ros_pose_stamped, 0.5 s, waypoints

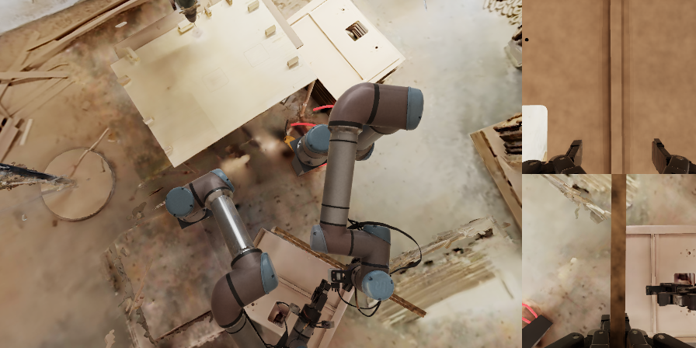R -481 -163 714, 0 0 -100, -59 81 0, 13. L -533 -91 543, 59 -80 3, -1 3 100, 74. Camera -201 51 1894, 14 -6 -99, -42 -91 0
right_pose: {position: {x: -0.4809, y: -0.1631, z: 0.7136}, orientation: {x: 0.308, y: -0.951, z: 0.001, w: 0.001}}
right_gripper: {position: 0.0135}
left_pose: {position: {x: -0.5325, y: -0.0908, z: 0.5434}, orientation: {x: 0.661, y: 0.220, z: 0.223, w: 0.682}}
left_gripper: {position: 0.0744}

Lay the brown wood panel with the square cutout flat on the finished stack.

right_gripper: {position: 0.0000}
left_pose: {position: {x: -0.4951, y: -0.1508, z: 0.5475}, orientation: {x: 0.657, y: 0.224, z: 0.219, w: 0.686}}
left_gripper: {position: 0.0338}
